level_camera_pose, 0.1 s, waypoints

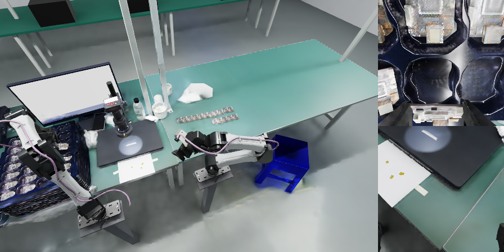R -56 823 522, -72 58 38, 47 0 89, 88. L -684 810 515, 8 99 8, -39 -4 92, 36. Camera 1021, 0 78 62, 100 0 0
R486706381428558538547500589088 L329702379508599508461496592036

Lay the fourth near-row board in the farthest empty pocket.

R486705381428558538546500589089 L329706379511599505461500592030
